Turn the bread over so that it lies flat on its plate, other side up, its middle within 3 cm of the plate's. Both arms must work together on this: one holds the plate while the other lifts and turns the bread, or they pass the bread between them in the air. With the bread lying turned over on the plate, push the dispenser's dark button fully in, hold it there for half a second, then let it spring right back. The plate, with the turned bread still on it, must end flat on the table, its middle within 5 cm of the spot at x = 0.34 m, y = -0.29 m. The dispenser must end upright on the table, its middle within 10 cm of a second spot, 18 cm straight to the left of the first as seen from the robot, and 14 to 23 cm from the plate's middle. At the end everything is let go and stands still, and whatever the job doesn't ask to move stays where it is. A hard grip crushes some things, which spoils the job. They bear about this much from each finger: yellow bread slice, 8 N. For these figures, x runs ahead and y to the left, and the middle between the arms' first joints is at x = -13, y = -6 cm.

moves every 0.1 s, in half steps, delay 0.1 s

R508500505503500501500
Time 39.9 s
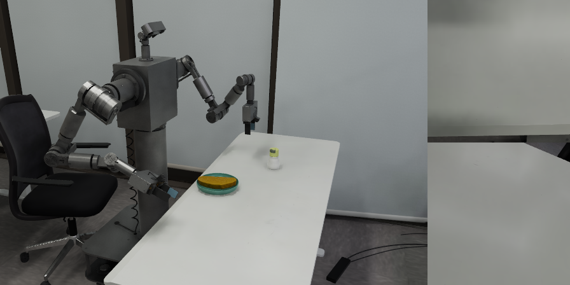C520 R464679597586538464476468408082e340655638 L552677785502600496466497406083e513652804

R521496509505500502500
R541494523511500507500e541526427
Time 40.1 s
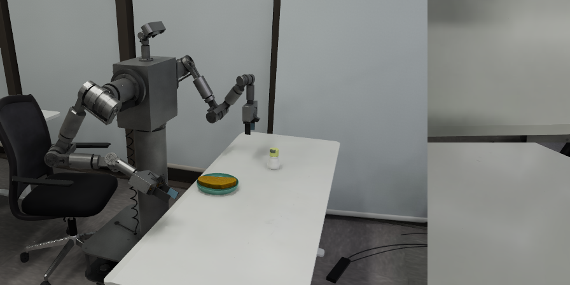C520 R464680598585540465477468408082e341656636 L552677785502600496466497406083e513652804

R556492535516500509500e571540410
R574488551522498513500
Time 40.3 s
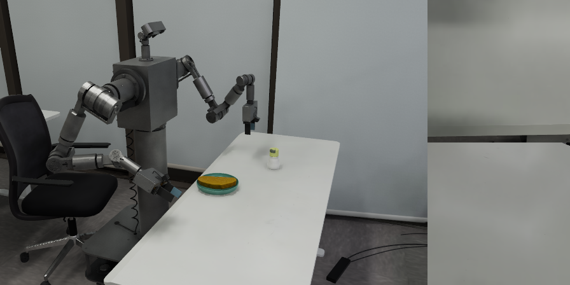C520 R468681601583545467477472407082e346659629 L552677785502600496466497406083e513652804

R585488563527498516500
R594480576530500517500e697562498
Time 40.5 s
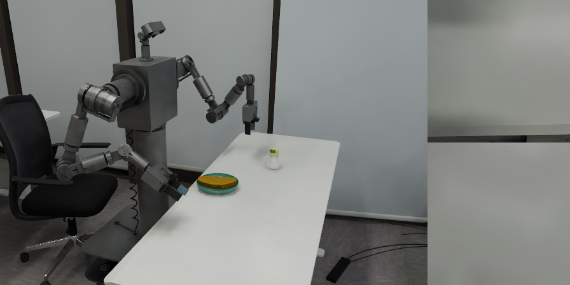C520 R475681606579554471479479404082e360666623 L552677785502600496466497406083e513652804

R595480584534504522500e720540513
R592478600537504525500
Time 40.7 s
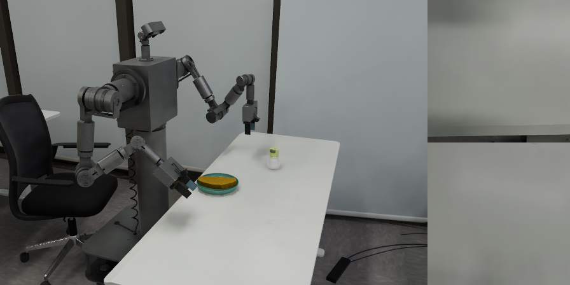C520 R484681615573565477480489403082e380671623 L552677785502600496466497406083e513652804

R584478607538506527500
R569478617538508529490
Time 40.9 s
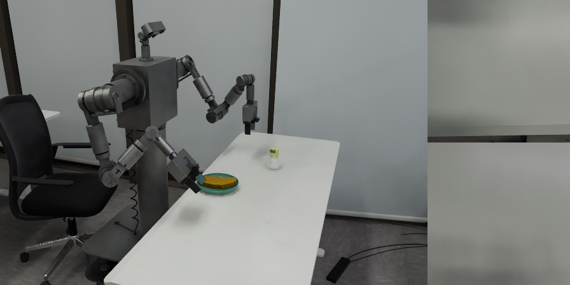C520 R494681628562577487477502403082e407671630 L552677785502600496466497406083e513652804

R556480622537508531490e650450554
R537482625533510532495e620444548
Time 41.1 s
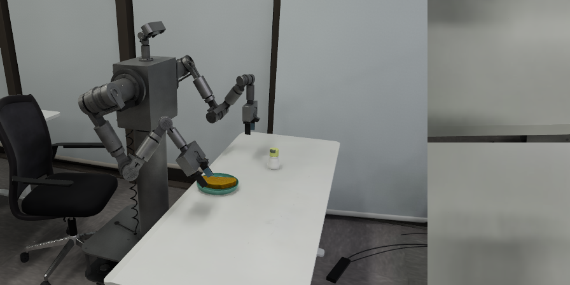C520 R498680638554584495474511404076e419668636 L552677785502600496466497406083e513652804

R524482617529510532500
R513484617528510530500
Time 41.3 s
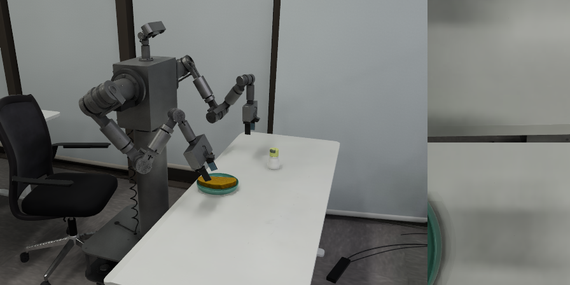C520 R500679650542591503468518407073e431663641 L552677785502600496466497406083e513652804

R504486609526510531500
R500488592520508527500e558456483
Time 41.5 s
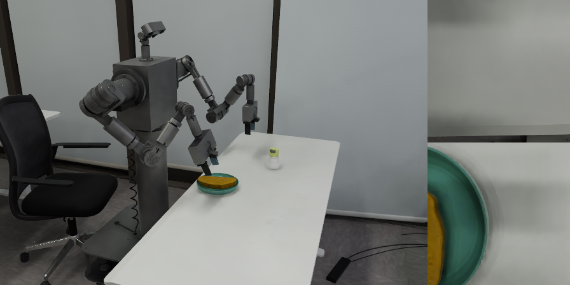C520 R501679663531594511462523411073e438658646 L552677785502600496466497406083e513652804

R498488575515508524500
R497490556511506517500
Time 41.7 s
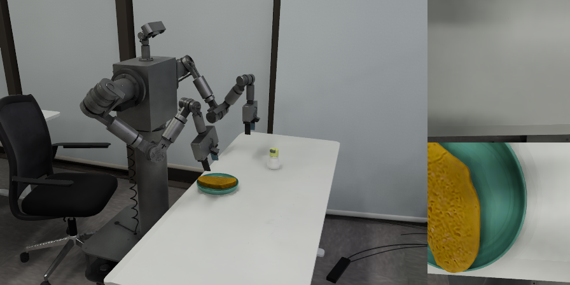C520 R500678672521596518456525414073e443654644 L552677785502600496466497406083e513652804

R500492545509504512500
R501494527505502507500e521480482
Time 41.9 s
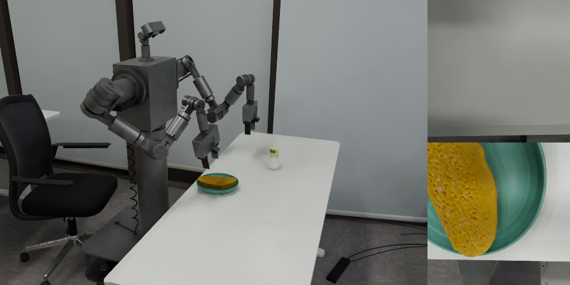C520 R499678678515597521453525416073e446651644 L552677785502600496466497406083e513652804

R502494512e517484477
R504494500
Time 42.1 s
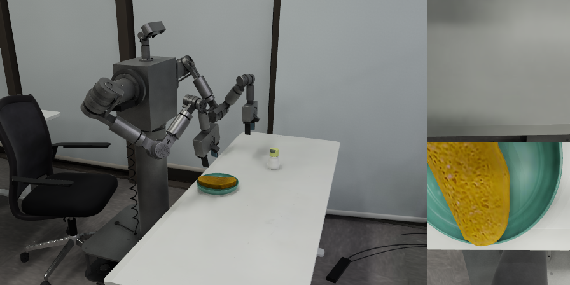C520 R499678680512597522452525416073e448649642 L552677785502600496466497406083e513652804

R503494501
R503496501
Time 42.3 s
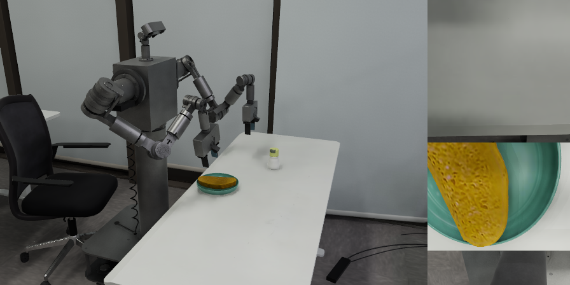C520 R499678680512597522452525416073e449649641 L552677785502600496466497406083e513652804

R503496501
R505494502
R505494502
hold
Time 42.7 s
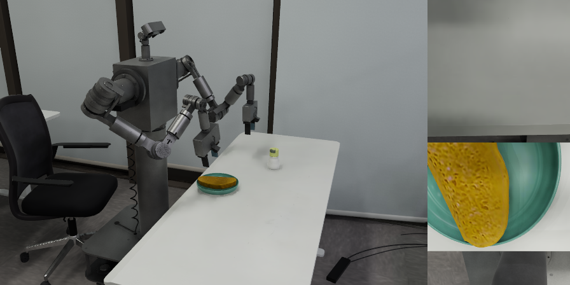C520 R499678680513597522452525416073e449649641 L552677785502600496466497406083e513652804

hold
hold
R499514498501500502467
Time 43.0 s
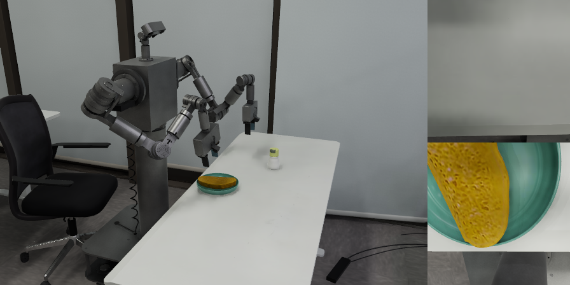C520 R499677680513597522452525416073e449649641 L552677785502600496466497406083e513652804

R496526495501500502467
R491552486500500500481
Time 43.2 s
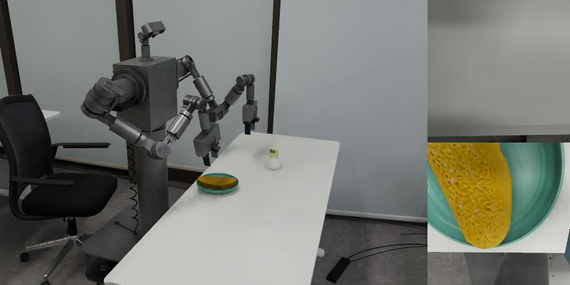C520 R499679680513597523452526416045e447650640 L552677785502600496466497406083e513652804

R487574481500500500495e470528447
R484588478e465530440
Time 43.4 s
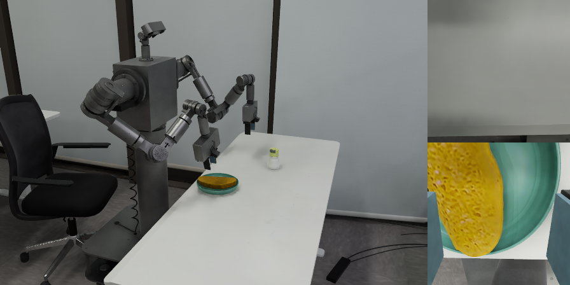C520 R498685679513596523452526416042e445652637 L552677785502600496466497406083e513652804

R485594471
R484588480
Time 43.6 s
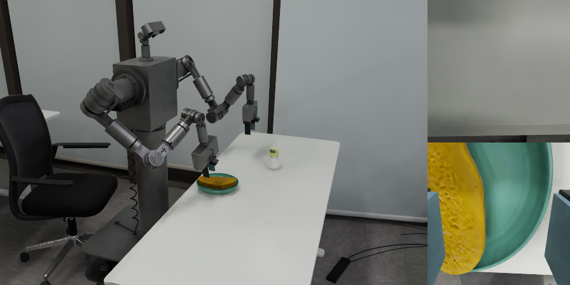C520 R497697677513596523452527416041e440656631 L552677785502600496466497406083e513652804

R486582486
R493560494e482510481
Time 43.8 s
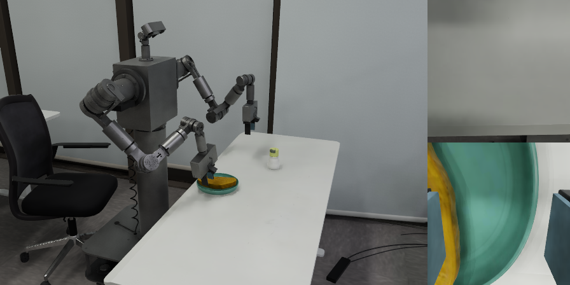C520 R496703675513596523452527416041e437659630 L552677785502600496466497406083e513652804

R497540499e496500484
R501522497
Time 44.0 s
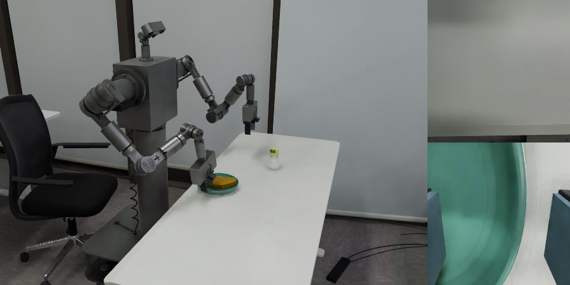C520 R495710675513597523452526416041e435660628 L552677785502600496466497406083e513652804

R500512500
R501506502501500502460
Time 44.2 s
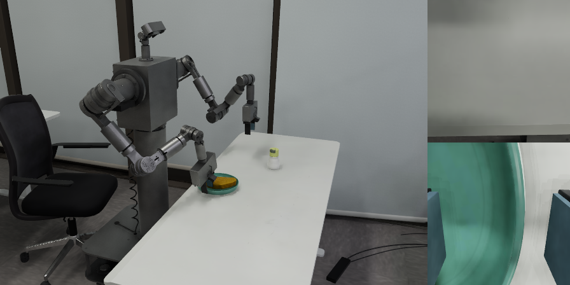C520 R495711675513597523452526416041e435660627 L552677785502600496466497406083e513652804

R500502500501500502460
R500500500500500500474
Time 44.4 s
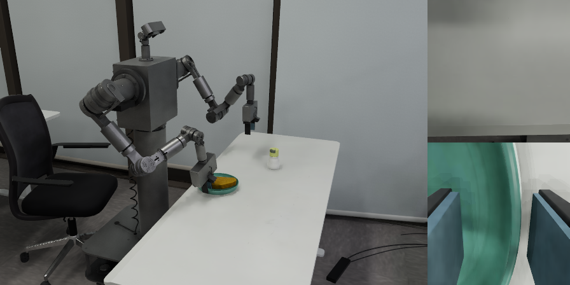C520 R495712675512597522451525416016e435660627 L552677785502600496466497406083e513652804

R500500500500500500493
R500500500500500500495
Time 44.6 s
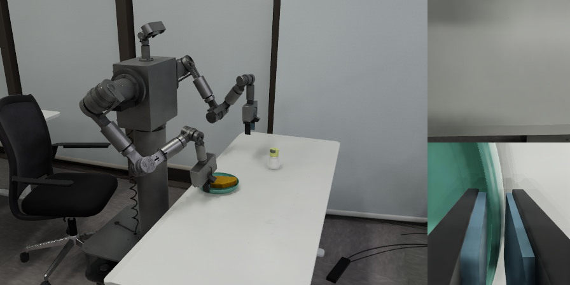C520 R495712675512597522451525416006e435660627 L552677785502600496466497406083e513652804

R500498500500500500495
R500500500500500500495
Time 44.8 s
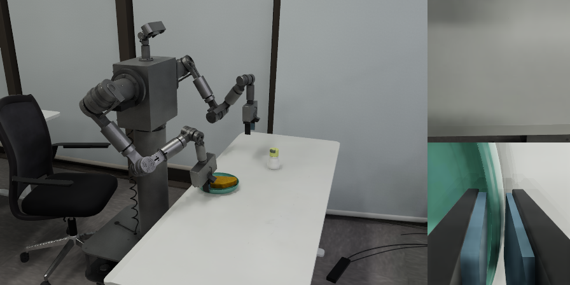C520 R495712675512597522451525416006e435660627 L552677785502600496466497406083e513652804

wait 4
R500498504 L496500489500498500500
R501496508 L492500479500496500500
R501494515 L483500455500492500500
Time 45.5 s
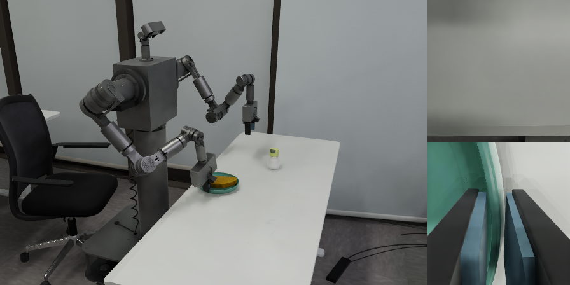C520 R495712675512597523451525416006e435660628 L552677784502600496467497406083e513652803

R499494520 L478500434501488502500
R500496523499500498495 L469500409501486502500
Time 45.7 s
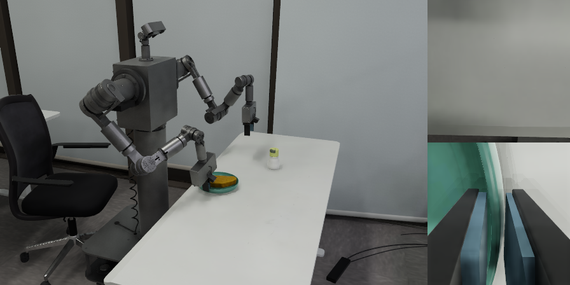C520 R495711677511597523451525416006e435660629 L549677777502600497472497404083e511652797

R501500525e513490500 L464500396500482500500
R500504523e513490495 L456500380501480502500e477490427
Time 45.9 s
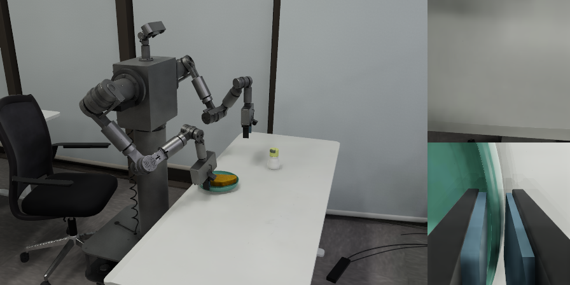C520 R495711681512597523451526416006e436659630 L545677766502600497480498402083e509652789

R502506516 L452500371501478502500e479482427
R500504511 L453504368503478501500
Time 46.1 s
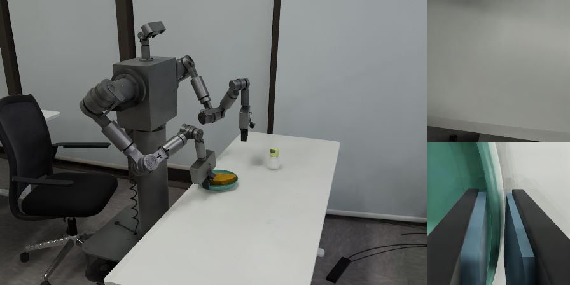C520 R495711682512597522452525416006e437658630 L542678756501600498487498401083e507651783

R500502504 L450506365501478502500
L450516369501478502493
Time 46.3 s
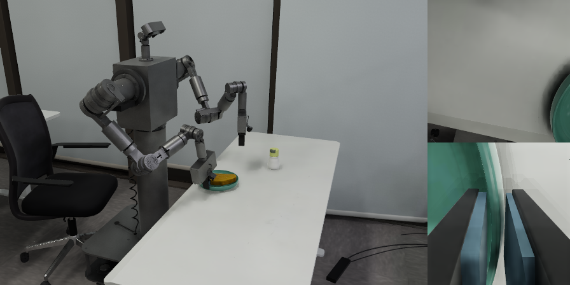C520 R495712682512597522452525416006e437658630 L537678742501600499496499400083e503649774

Re512490485 L454524374501480502493e515466471
Re513488483 L463528394503482501500
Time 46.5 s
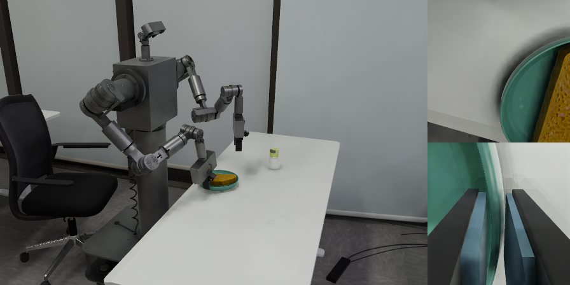C520 R495712683512597523452526416006e438658630 L531680727500600498504498400079e502645768

L469530411504484499500
L474526431502488499500
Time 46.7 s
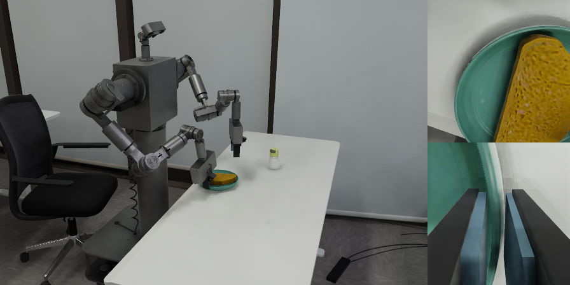C520 R495712683512597522452526416006e438657628 L527684716500600499511499401077e505641766

L483520449502490499500
L492512471502494499500
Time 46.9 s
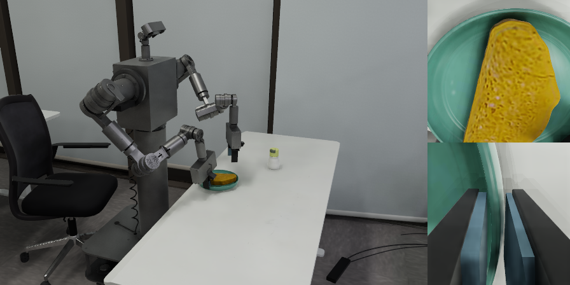C520 R495712683512597522452526416006e438657628 L525687709500600500516500401077e507637765

Re512488485 L498504490
Re510490486 L500502496
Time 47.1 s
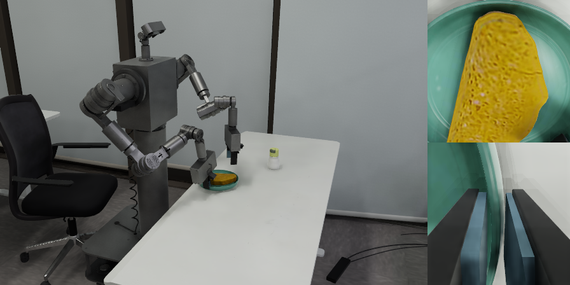C520 R495712683512597523451526416006e439657627 L524688706500600500517500401077e508635764

hold
hold
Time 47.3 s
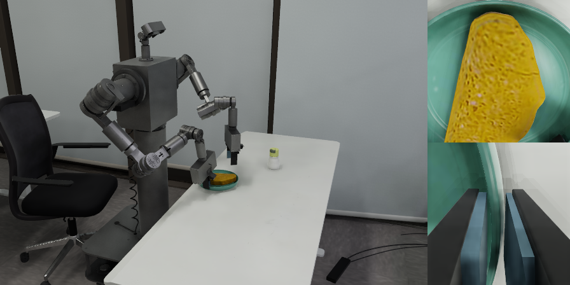C520 R495712683512597522452526416006e439656627 L524688706500600500517500401077e508634763

hold
hold
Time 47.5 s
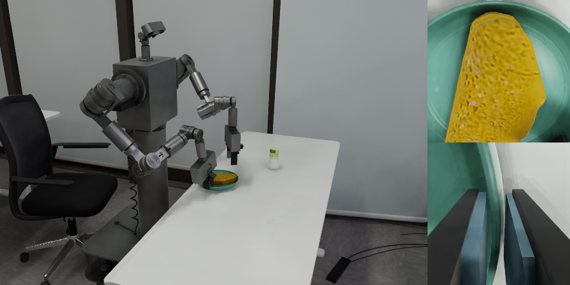C520 R495712683512597522452526416006e439656627 L524688706500600500517500401077e508634763

R498500501498500501540
R500500500498500501540
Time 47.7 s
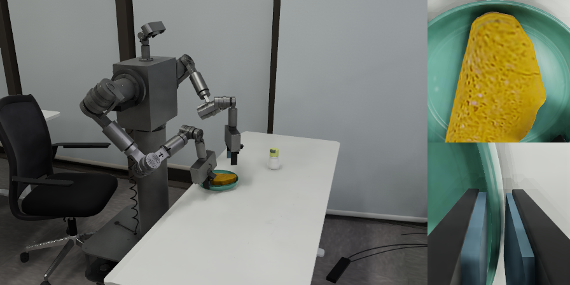C520 R495712683512597522452525416012e440656627 L524688706500600500517500401077e508634763

R501500502500500500527
R500500500500500500508
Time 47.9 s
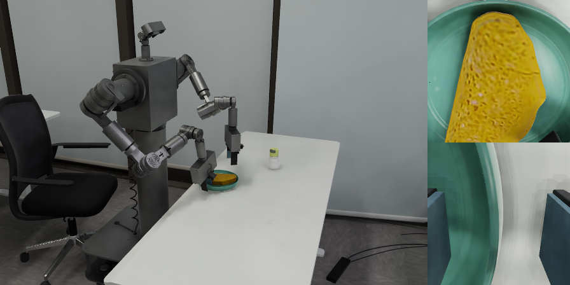C520 R495712683512597522452525416041e440656627 L524688706500600500517500401077e508634763

hold
hold
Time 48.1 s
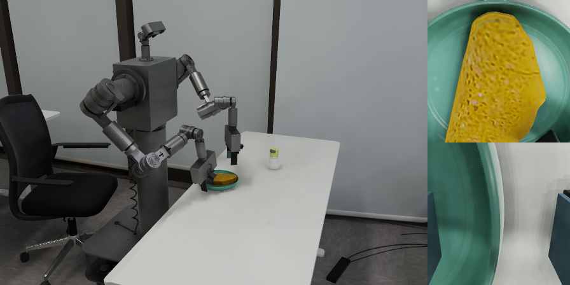C520 R495712683512597522452525416045e440656627 L524688706500600500517500401077e508634763

hold
R499496498 L498510501
R499494496 L498520501
R491476488 L496540501500496500500
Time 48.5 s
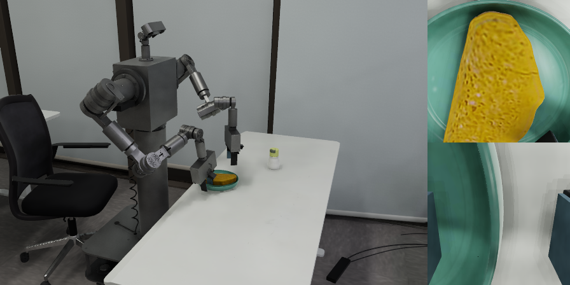C520 R495711683512597522452525416045e440656626 L524689706500600500517500401077e508635764

R486456480 L496554501
R489450476 L494560502501496502500e496518512
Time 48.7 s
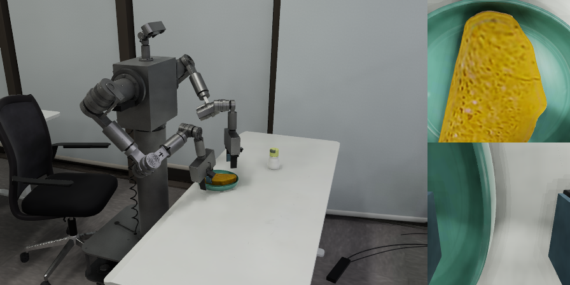C520 R493707681512597521452525416045e440655624 L523695705500600500519500402077e507637764

R489452476 L496558501e495516510
R492470484 L499544503
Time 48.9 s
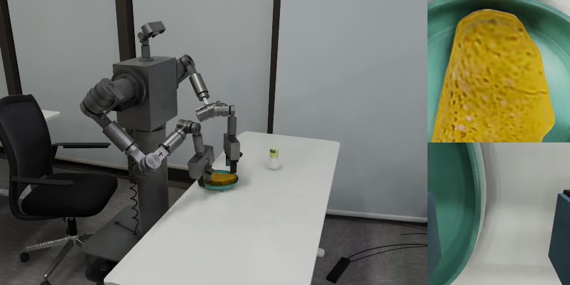C520 R492703679512597522452525416045e440655623 L523699705500600499520500402077e506638765

R497486492 L496530501500498500500
R499494498e505494490 L498514501
